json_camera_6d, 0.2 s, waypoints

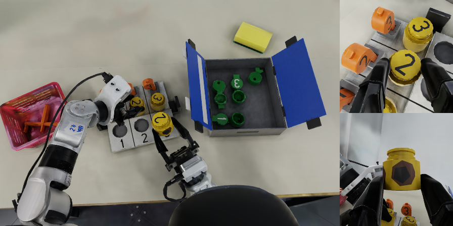R -11 30 561, -51 -85 -13, 85 -52 10, 40. L -90 -26 695, 61 -20 77, 64 69 -33, 31. Camera 682, 0 -41 -91
{"right": {"position": [-0.011, 0.030, 0.561], "rotation": [0.152, 0.062, -0.986, 0.847, -0.522, 0.098], "gripper": 0.040}, "left": {"position": [-0.090, -0.026, 0.695], "rotation": [0.466, -0.693, -0.550, 0.644, 0.692, -0.327], "gripper": 0.031}}

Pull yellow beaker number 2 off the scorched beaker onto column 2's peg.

{"right": {"position": [-0.011, 0.030, 0.561], "rotation": [0.151, 0.061, -0.987, 0.847, -0.522, 0.098], "gripper": 0.000}, "left": {"position": [-0.092, -0.022, 0.702], "rotation": [0.456, -0.699, -0.551, 0.650, 0.685, -0.330], "gripper": 0.000}}
